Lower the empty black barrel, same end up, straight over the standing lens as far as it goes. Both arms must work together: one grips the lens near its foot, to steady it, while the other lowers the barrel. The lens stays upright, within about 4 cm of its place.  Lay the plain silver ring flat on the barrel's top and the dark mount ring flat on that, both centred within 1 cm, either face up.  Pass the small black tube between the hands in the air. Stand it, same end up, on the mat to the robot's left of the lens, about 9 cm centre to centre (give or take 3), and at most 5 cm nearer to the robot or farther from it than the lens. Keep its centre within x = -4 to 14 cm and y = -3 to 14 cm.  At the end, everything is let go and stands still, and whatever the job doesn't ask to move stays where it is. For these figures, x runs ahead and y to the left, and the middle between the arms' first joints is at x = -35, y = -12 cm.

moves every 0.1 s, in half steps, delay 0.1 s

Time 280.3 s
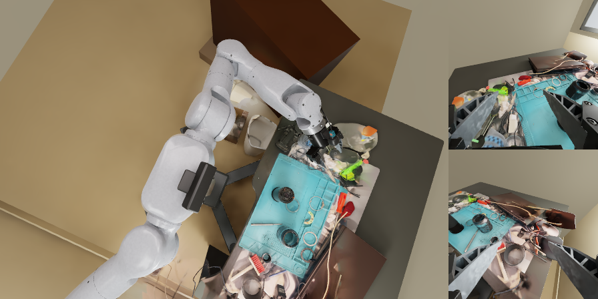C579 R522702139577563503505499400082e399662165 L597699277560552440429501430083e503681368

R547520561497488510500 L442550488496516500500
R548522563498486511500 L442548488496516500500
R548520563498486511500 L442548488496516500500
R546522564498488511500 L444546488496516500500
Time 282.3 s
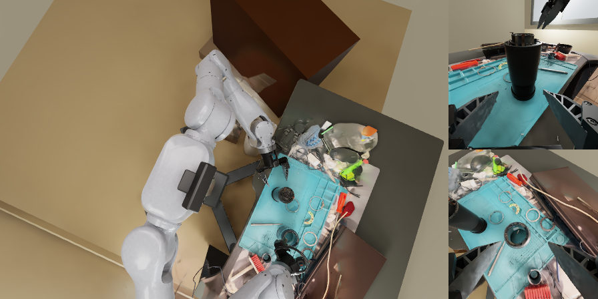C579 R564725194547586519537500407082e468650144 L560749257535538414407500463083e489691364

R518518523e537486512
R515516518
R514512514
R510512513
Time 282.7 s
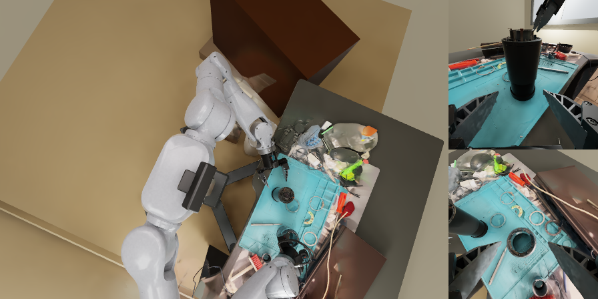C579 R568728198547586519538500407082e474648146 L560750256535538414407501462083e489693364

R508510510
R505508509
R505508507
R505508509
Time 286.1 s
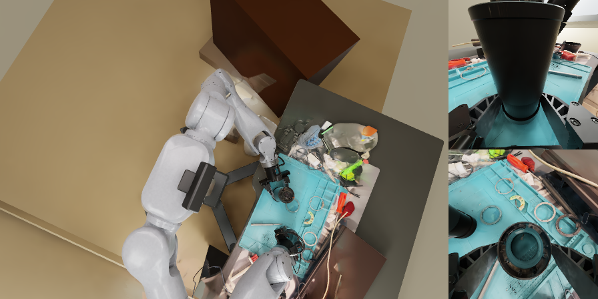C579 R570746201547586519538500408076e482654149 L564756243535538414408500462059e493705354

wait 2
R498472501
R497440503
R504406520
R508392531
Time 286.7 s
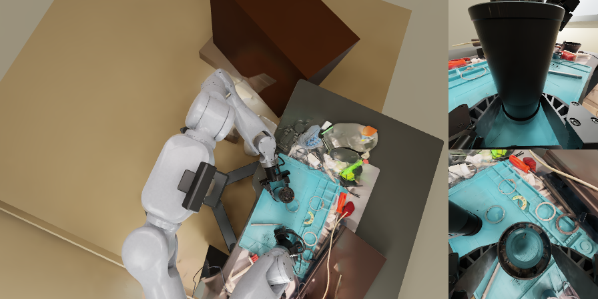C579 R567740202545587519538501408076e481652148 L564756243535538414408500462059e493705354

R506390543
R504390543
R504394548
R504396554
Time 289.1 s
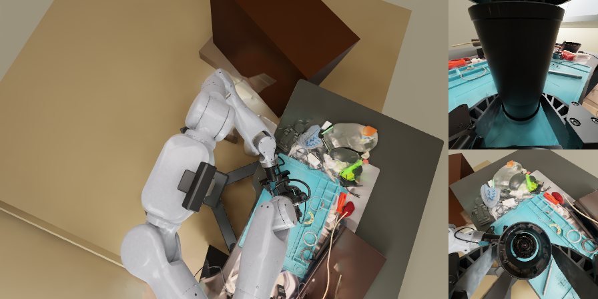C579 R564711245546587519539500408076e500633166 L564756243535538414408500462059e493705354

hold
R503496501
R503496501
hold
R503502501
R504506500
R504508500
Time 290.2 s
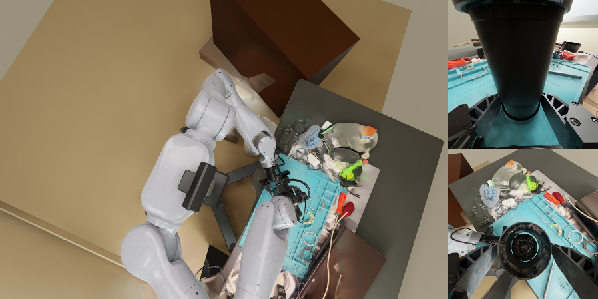C579 R565713246547586519539500408076e501634166 L564756243535538414408500462059e493705354

R500504500
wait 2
R497502499
hold
R497504499
R497508499
R497508499
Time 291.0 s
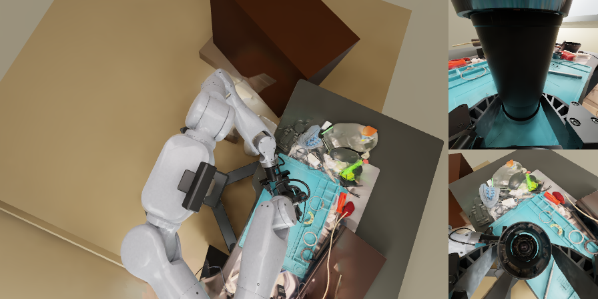C579 R565714246547586519539500408076e501635166 L564756243535538414408500462059e493705354

R497506499
hold
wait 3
R496502500
R496504500
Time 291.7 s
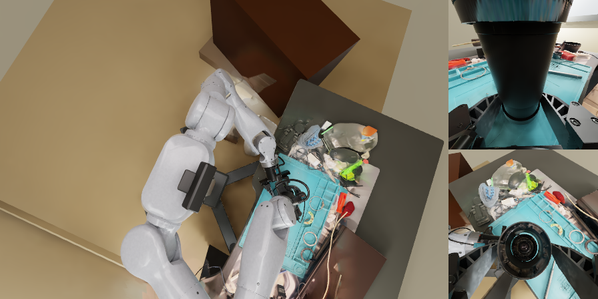C579 R565715246547586519539500408076e501635166 L564756243535538414407500462059e493705354

R499506498
hold
hold
hold
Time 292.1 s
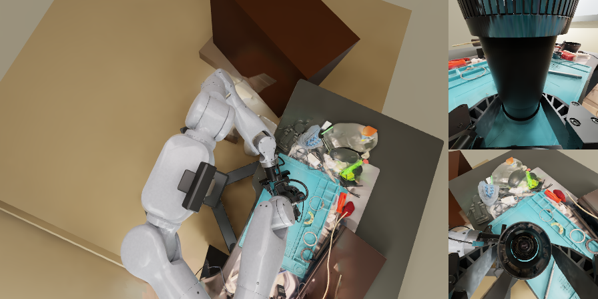C579 R564716245547586519539499408076e501636166 L564756243535538414407500462059e493705354

hold
R502518499
R502538499
R498554501
R499552503
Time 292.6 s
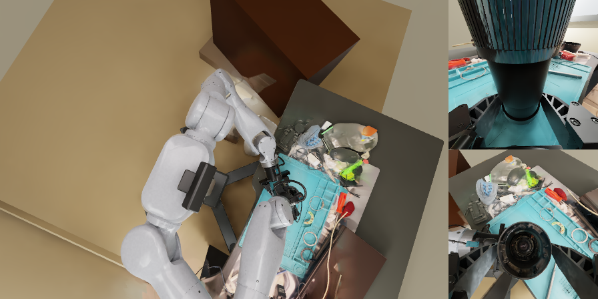C579 R565721245547586519539499408076e502638166 L564756243535538414407500462059e493705354

R499534503
R499528503
R501526502
R499526503
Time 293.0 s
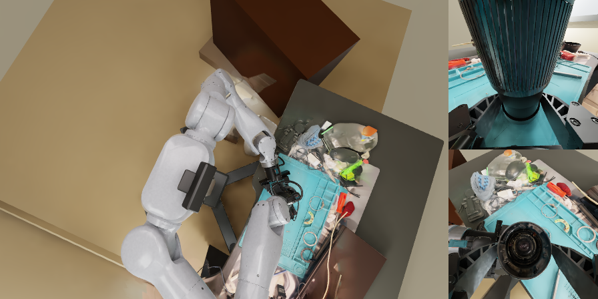C579 R565728245547586519539500408076e504642166 L564756243535538414407500462059e493705354

R501522502
R501516502
R501512502
R501510502
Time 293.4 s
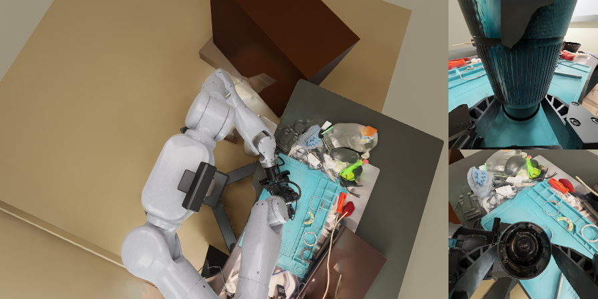C579 R564732245547586519539500408076e505645167 L564756243535538414407500462059e493705354

R501510502
R501510502
R501510502
R501510502
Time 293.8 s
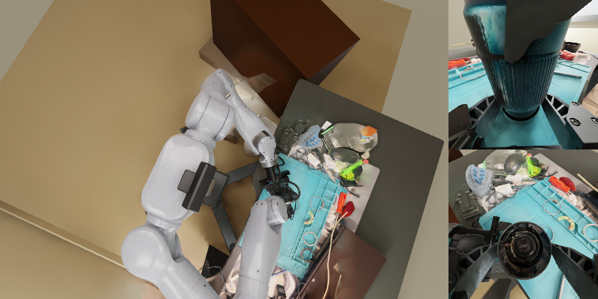C579 R564734245547586519539500408076e505646167 L564756243535538414407500462059e493705354

R501506502
hold
R501502502500500500514
R501502502500500500508
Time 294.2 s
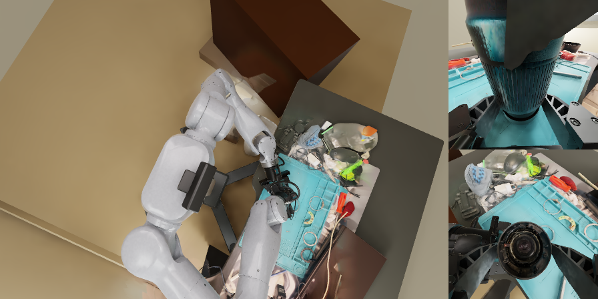C579 R565735245547586519538500408077e505646167 L564756243535538414407500462059e493705354

R498500501500500500506
hold
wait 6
R502466499
R502434499
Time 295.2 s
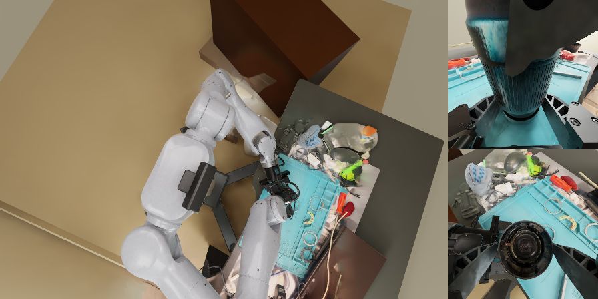C579 R564734245546587519539500408082e505645167 L564756243535538414407500462059e493705354

R513406490499504498500
R521398481499506498500
R537430462500512496482
R549470444500518496482
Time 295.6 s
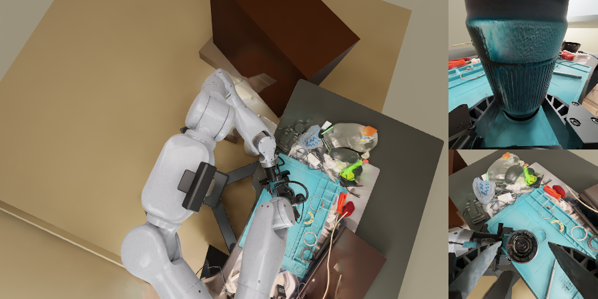C579 R566718243546587518536500407079e502638166 L564756243535538414407500462059e493705354

R548494436500522500490
R546510437500524500485
R545522440500524500485
R541530441501524502491
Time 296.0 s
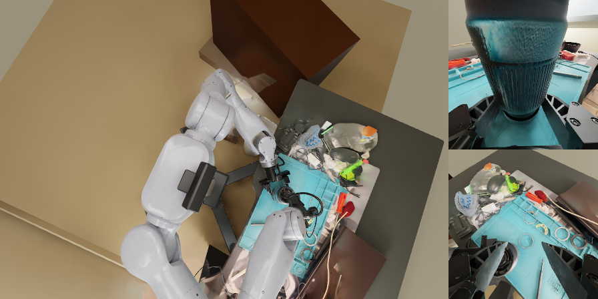C579 R575717232550586511522500402056e500638164 L564756243535538414407500462059e493705354

R535542448501524502488
R531554452498524501489
R525560458499522503494
R524562463501522502489
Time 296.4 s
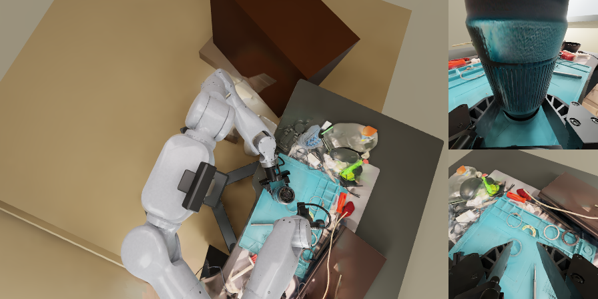C579 R583725221551586502505500400041e501642164 L564756243535538414407500462059e493705354

R524564463501522502489
R520566464499522503494
R523564465498520501491
R522562468501518502491
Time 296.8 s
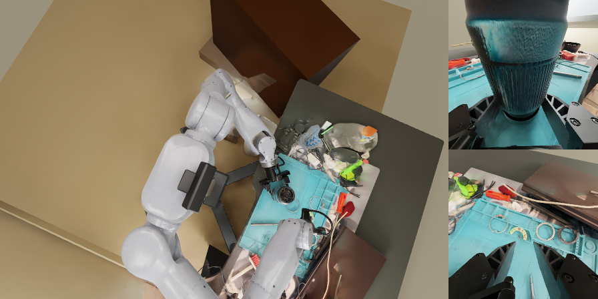C579 R588736213550586494489500401029e504649166 L564756243535538414407500462059e493705354

R519556471501514502495
R514542480501510502500
R511536485
R512530487500502500500
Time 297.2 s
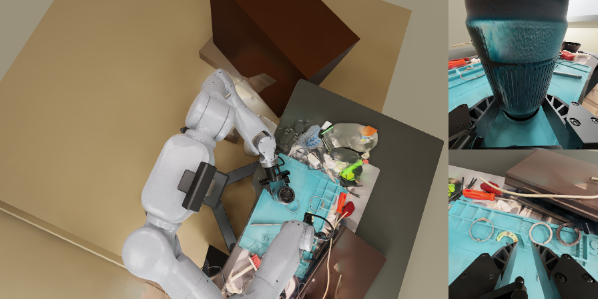C579 R592746208549587490480500402022e507655168 L564756243535538414407500462059e493705354

R508526486
R507522491
R505518492
R504514494
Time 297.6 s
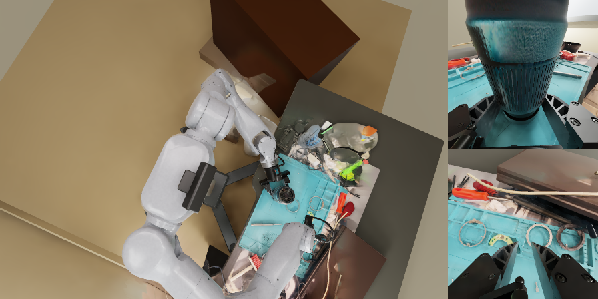C579 R594750205549586490479500402022e507657169 L564756243535538414407500462059e493705354

R503512497500502500500
R503512497
R503512497
R505510496
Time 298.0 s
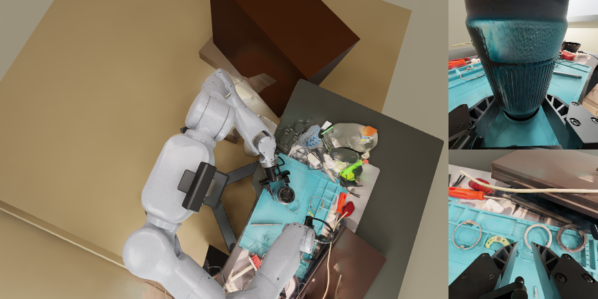C579 R595752204549586489478500403022e507658169 L564756243535538414407500462059e493705354

R503510497
R502508499
R500506500
hold
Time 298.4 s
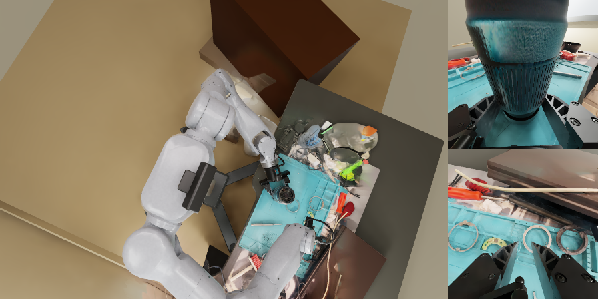C579 R595753203549586489477500403022e508659170 L564756243535538414407500462059e493705354

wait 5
R504510500
R509516501
R509520501
R507516502
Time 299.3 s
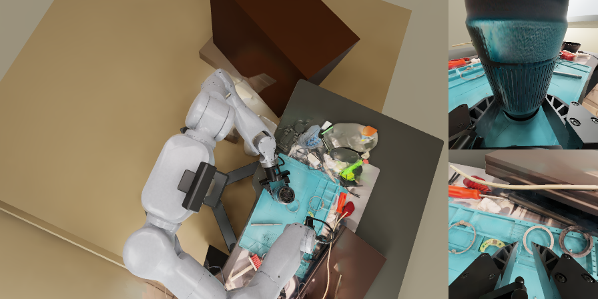C579 R596755203549586489478500402022e508660171 L564756243535538414407500462059e493705354

R504510500
R502508499
R502508499
R502510499
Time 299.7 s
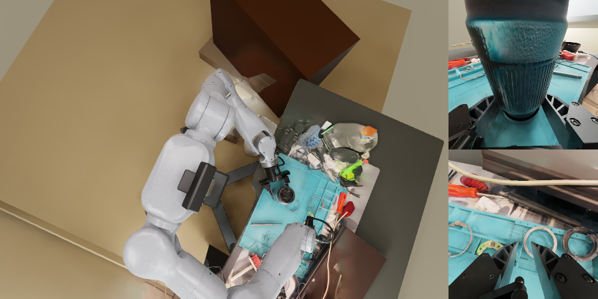C579 R597757203549586489478500402022e509662172 L564756243535538414407500462059e493705354

R502510499
R502510499
R502508499
R500506500501500502479
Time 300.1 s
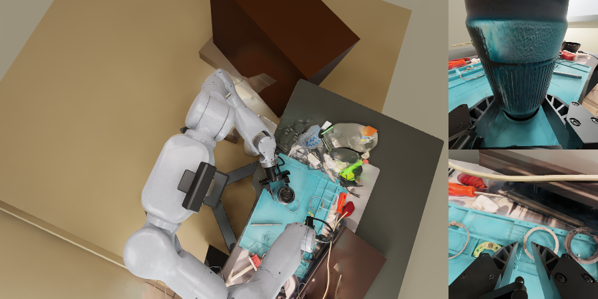C579 R598759203550586489478500402022e509663173 L564756243535538414407500462059e493705354

R496504501499500503479
R495504498499500503491
R495506498
R495506498
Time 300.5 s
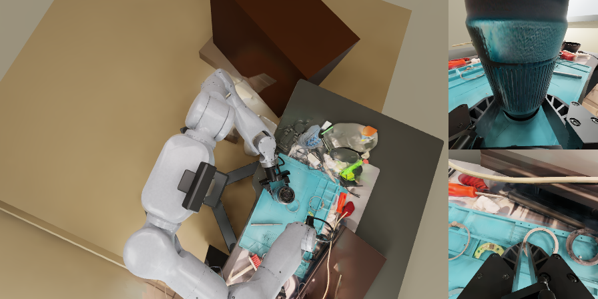C579 R598759203549586489478500402005e510663173 L564756243535538414407500462059e493705354

R495504498
R495504498
R495504498
R495504498
R495504498
R495504498
R495504498
R495504498
R495504498
R495504498
R495504498
R497504497
R497504497
R497504497
R487484511
R478464526
R468438551
R456426575503496503496
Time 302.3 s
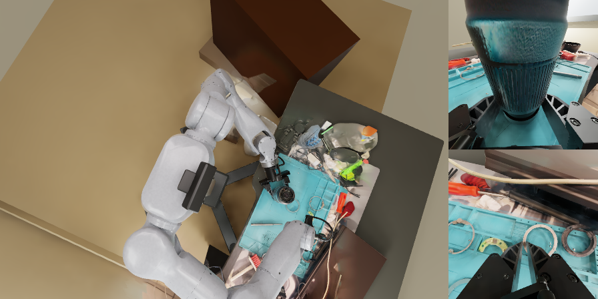C579 R594755206548587488477499403005e509660172 L564756243535538414407500462059e493705354

R461412577504492505496
R470402565505490507496
R472398560505488507496
R474396560505488507496
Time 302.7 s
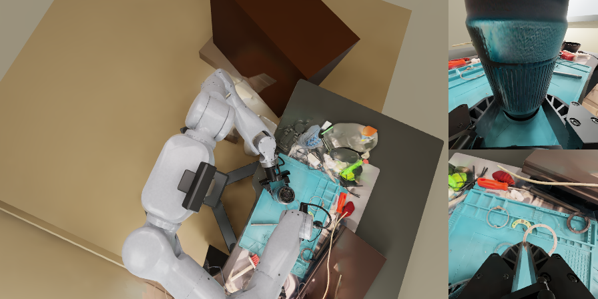C579 R584740220542591493483500402005e509652171 L564756243535538414407500462059e493705354

R470398561504488509496
R469400564503488507496
R470428567504490505496
R470452565503492503496e511496517
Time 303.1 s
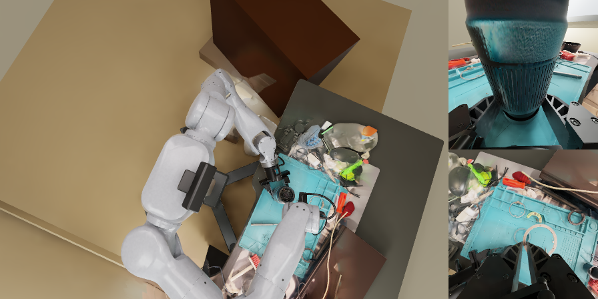C579 R577723231534594498490502401005e508643172 L564756243535538414407500462059e493705354

R467468564501494504496e514506518
R479480547
R480492542503496501496
R476496544
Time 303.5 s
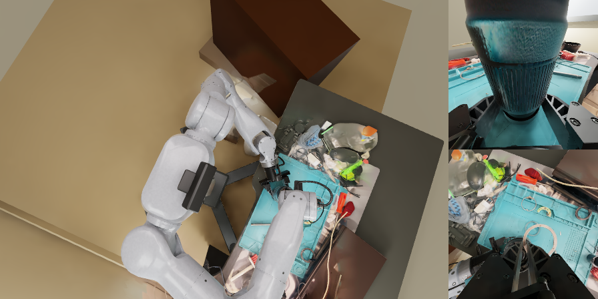C579 R571718241531595500493502400005e510643175 L564756243535538414407500462059e493705354

R474496549501496502496
R479496540
R484496532502496499496e509514512
R491496521e506516504
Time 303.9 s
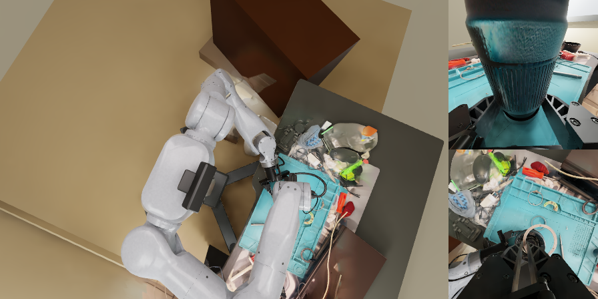C579 R566718248530596501494503400005e512643178 L564756243535538414407500462059e493705354

R495504515
R498508511
R498510511
R499508509
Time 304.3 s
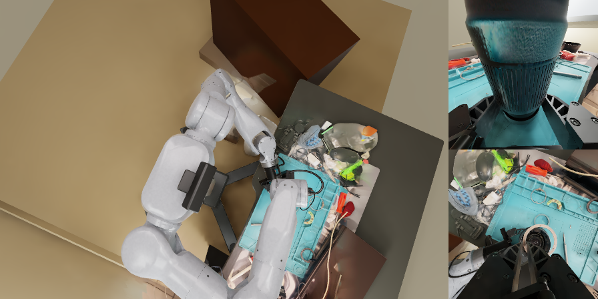C579 R565720250530596502495503400005e513645178 L564756243535538414407500462059e493705354

R498506507
R498506507
R498506507
R498506507
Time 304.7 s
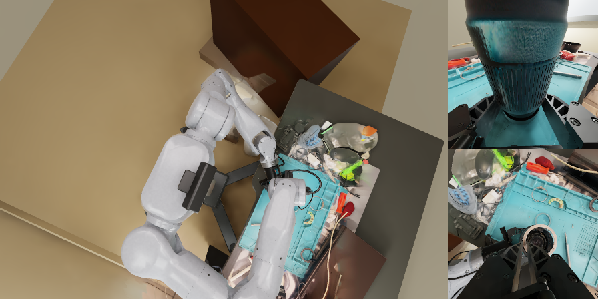C579 R564722251529596502495503400005e513646179 L564756243535538414407500462059e493705354

R500504506
R502500506
R502496506
R504496505
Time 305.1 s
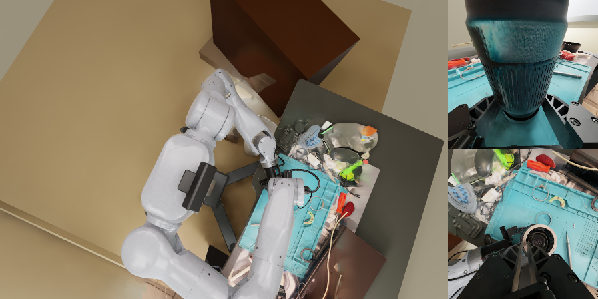C579 R564723251530596502495503400005e514647179 L564756243535538414407500462059e493705354

R503496503
R503496503
R503496503
R501498502
R503498501
hold
R496504500
R491510499
R491508499
R495506498
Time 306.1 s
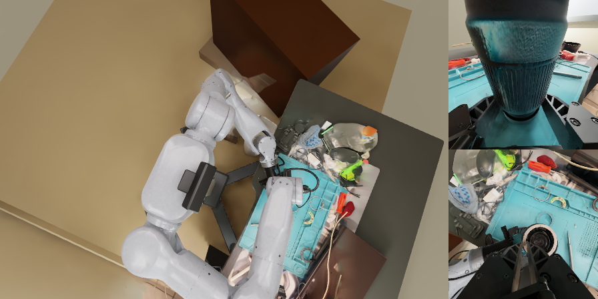C579 R563723252530595502495504400005e514647179 L564756243535538414407500462059e493705354

R499502496499500503514
R499502496499500503509
R500502496500500500506
hold
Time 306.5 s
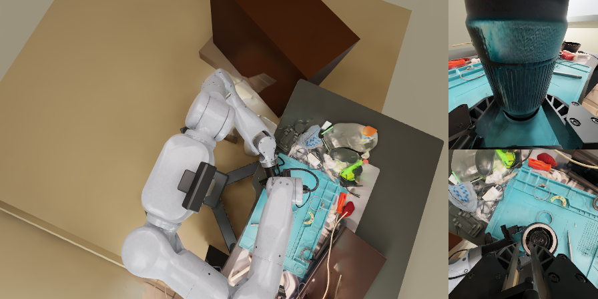C579 R563724252530595502496503400014e514647179 L564756243535538414407500462059e493705354

hold
hold
R506472487499502498500
R510444477499502496500
R526452456498504488500
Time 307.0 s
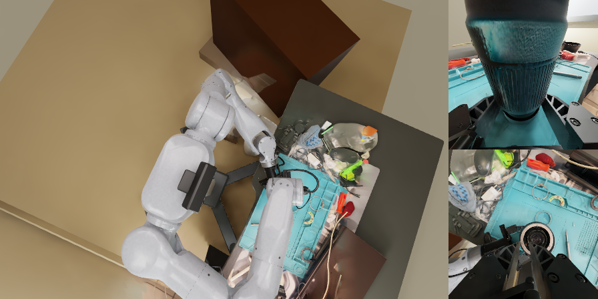C579 R563721250530596501495503400014e513646178 L564756243535538414407500462059e493705354

R534478438497506486500
R530496428497506486500
R521498453499504492500
R517506455499504492500
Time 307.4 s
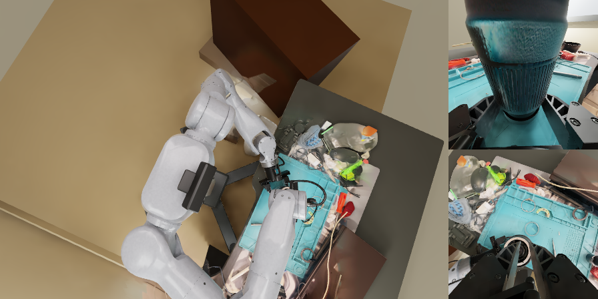C579 R569717239538593499492502400014e508644171 L564756243535538414407500462059e493705354

R526512445498506488500
R526520430498508488500
R515514456500504494500
R511522457498504494500
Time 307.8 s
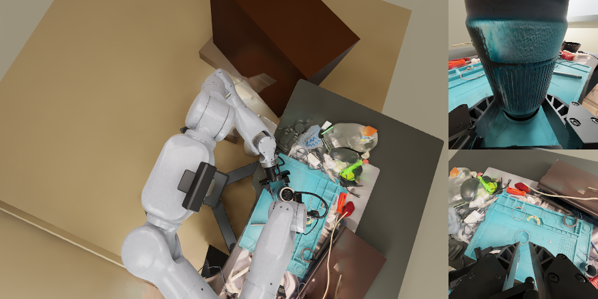C579 R574719229545589496489501401014e504645166 L564756243535538414407500462059e493705354

R519530450498504490500
R519540439498506490500
R510526460498504494500
R510528460498504494505
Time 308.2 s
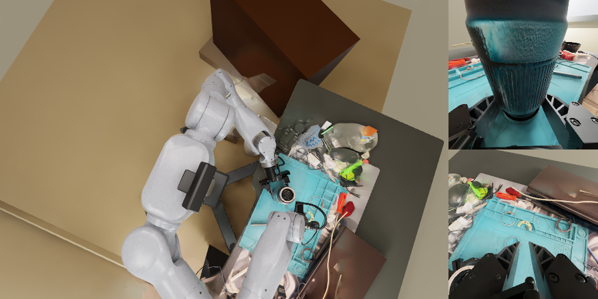C579 R577724220550586493487500401014e501648162 L564756243535538414407500462059e493705354

R520534452498504490505
R518546437498506490500
R510530460498504494500
R509530458498506494500
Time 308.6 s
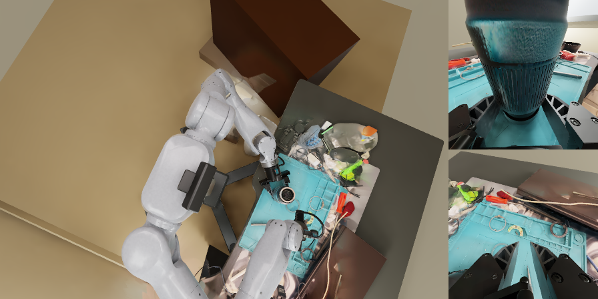C579 R581731211556582491484500401018e498652159 L564756243535538414407500462059e493705354

R520534452498504490500
R520546436498506490500
R511530457498506494500
R510532460499504496500
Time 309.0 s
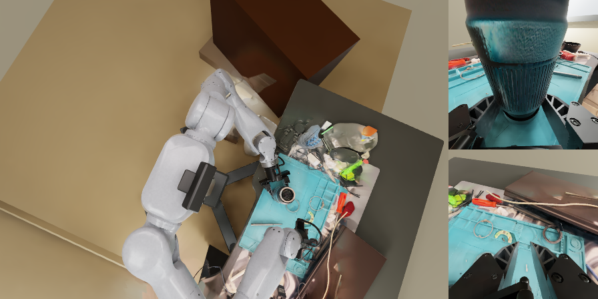C579 R585737202561578488482500402018e495655157 L564756243535538414407500462059e493705354

R519536454499504492500
R515542445497506493500
R510532460
R508528471
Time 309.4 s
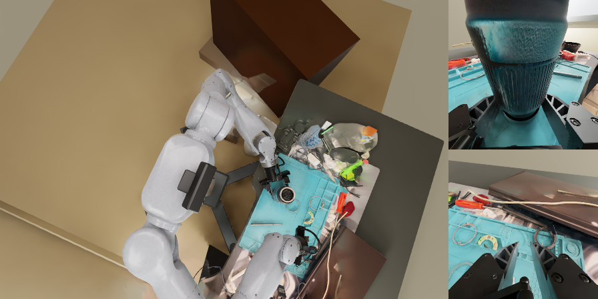C579 R588743194564575486479500402018e494659156 L564756243535538414407500462059e493705354

R510524475499502498500
R507524480
R505520485
R505514490
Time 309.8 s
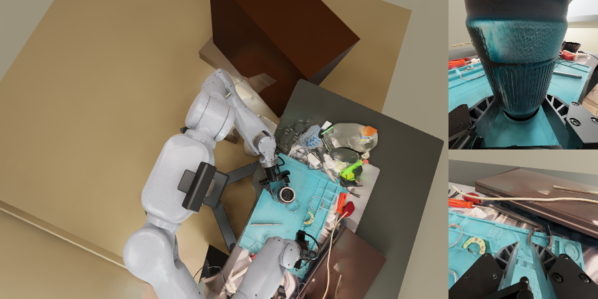C579 R589748189565575485478500402018e494661156 L564756243535538414407500462059e493705354

R506512493
R505510496
R505508496
R505508496
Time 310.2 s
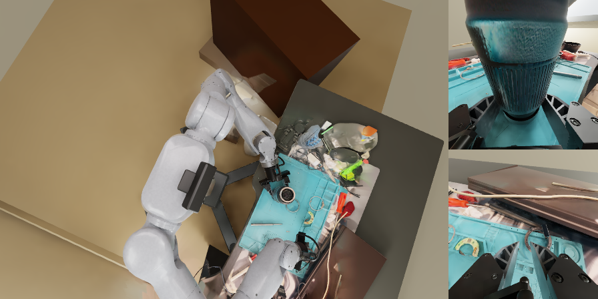C579 R590750187565575485478500402018e494662157 L564756243535538414407500462059e493705354

R505508496
R503508497
R502504499
hold
